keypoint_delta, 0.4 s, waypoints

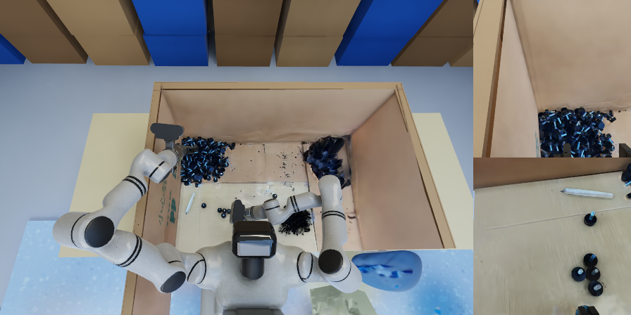R 18 1171 163, -40 92 5, 13 0 99, 5. L -182 859 389, 7 82 57, 99 0 -11, 62. Camera 1237, 2 93 37, 100 -2 0

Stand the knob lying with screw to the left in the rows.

R496499502501500506500500496 L500500500500500500500500500
